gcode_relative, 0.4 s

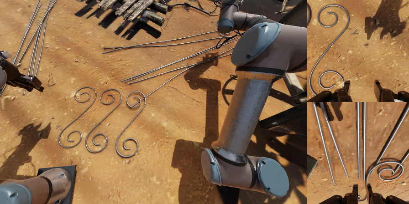R 861 -649 135, 23 -64 -73, 94 35 -1, 17. L 422 492 174, 0 0 -100, 11 99 0, 45. Camera 117 -8 673, 38 -7 -92, -8 -100 4

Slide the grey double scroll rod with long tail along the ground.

T1 G91 G1 X37.5 Y-60.5 Z-43.3 A-0.8 B-0.6 C-0.8 S17.3
T2 G91 G1 X0.0 Y0.0 Z0.0 A0.0 B0.0 C0.0 S44.9
